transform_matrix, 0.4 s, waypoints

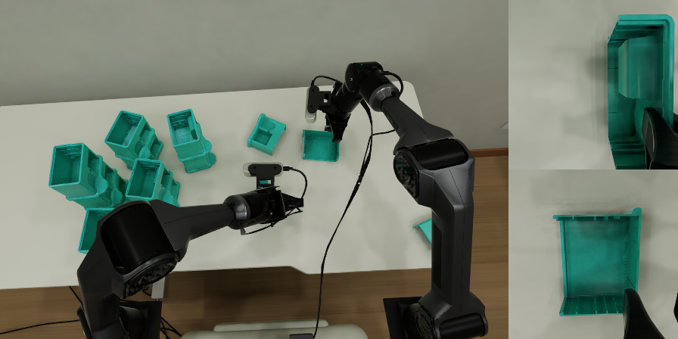R 490 -172 102, 9 16 -98, 99 -12 7, 29. L 272 0 84, 32 -1 -95, -1 -100 1, 2. Camera 25 8 852, 40 3 -91, -1 -100 -4
right matrix: 0.104 0.991 0.087 0.490 0.981 -0.117 0.155 -0.172 0.164 0.070 -0.984 0.102; gripper: 0.029
left matrix: 0.947 -0.009 0.322 0.272 -0.007 -1.000 -0.009 0.000 0.322 0.006 -0.947 0.084; gripper: 0.002

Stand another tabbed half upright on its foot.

right matrix: 0.105 0.991 0.081 0.489 0.981 -0.116 0.156 -0.173 0.164 0.063 -0.984 0.101; gripper: 0.030
left matrix: 0.944 -0.016 0.330 0.274 -0.017 -1.000 0.001 0.002 0.330 -0.006 -0.944 0.080; gripper: 0.000
